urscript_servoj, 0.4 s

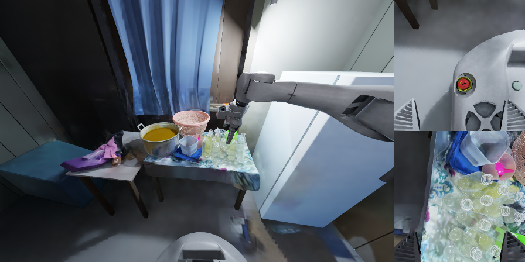R joints 46 -48 -87 -110 3 -59 73, 624 -152 312, 38 7 -92, 92 2 39, 119. L joints 120 0 -4 -139 -1 49 -4, 102 254 -122, 35 0 -94, 0 -100 0, 119. Base. Head 0 30. Camera 39 23 673, 86 1 -50, 1 -100 0
servoj([0.7967, -0.8441, -1.5153, -1.9188, 0.0534, -1.0362, 1.2667]) # right
rq_move(2) # right
servoj([2.0959, 0.0067, -0.0761, -2.4280, -0.0137, 0.8488, -0.0691]) # left
rq_move(2) # left
set_base([0.000, 0.000, 0.0000])
set_head([0.0000, 0.5242])

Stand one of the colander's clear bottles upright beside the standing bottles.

set_base([0.020, 0.004, 0.0057])
